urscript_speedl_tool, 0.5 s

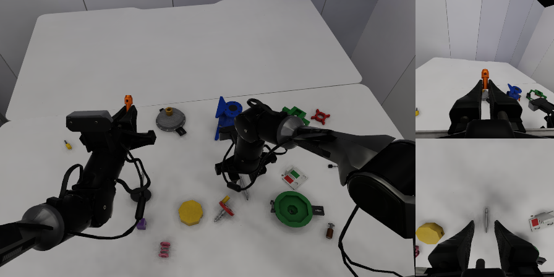R 87 645 364, -2 100 1, 97 2 23, 39. L -161 443 401, 13 9 99, 98 -17 -11, 9. Camera 688, 0 80 60, 100 0 0

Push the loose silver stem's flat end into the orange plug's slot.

speedl(in_tool([0.012, 0.000, -0.002, 0.00, 0.00, 0.00]), a=5) # right
rq_move(157) # right
speedl(in_tool([0.000, 0.000, 0.000, 0.00, 0.00, 0.00]), a=5) # left
rq_move(255) # left
